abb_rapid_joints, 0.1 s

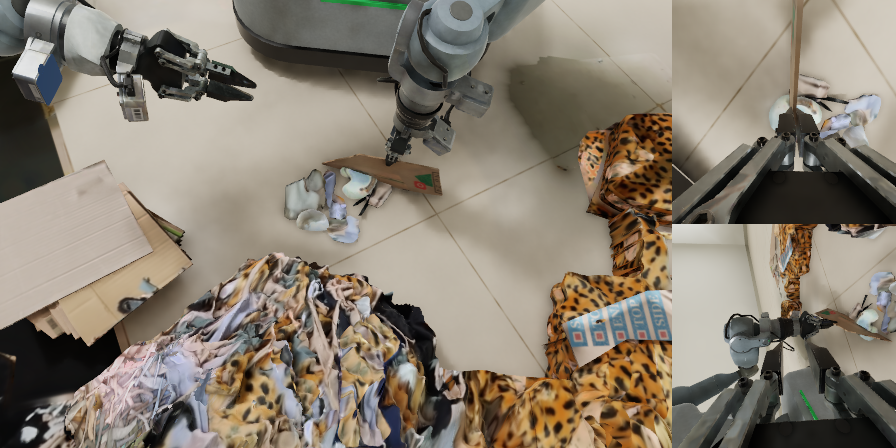R joints 23 31 -114 86 123 -27 -56, 351 -143 307, 0 95 -30, 0 -30 -95, 25. L joints 58 -68 10 -97 -118 -26 -82, 291 75 78, -2 -11 -99, 97 -24 0, 3. Camera 731 1 752, -41 -2 -91, -10 99 3
T_ROB_R: MoveAbsJ [23.3,31.4,-113.7,85.8,123.4,-27.4,-56.3], vmax, fine, tool0;
T_ROB_R: g_MoveTo 24.9;
T_ROB_L: MoveAbsJ [58.0,-68.1,9.9,-97.0,-117.5,-25.9,-82.0], vmax, fine, tool0;
T_ROB_L: g_MoveTo 2.8;

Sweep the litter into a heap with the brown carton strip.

T_ROB_R: g_MoveTo 25.6;
T_ROB_L: MoveAbsJ [55.6,-67.3,11.9,-96.2,-119.5,-26.0,-81.8], vmax, fine, tool0;
T_ROB_L: g_MoveTo 0.0;
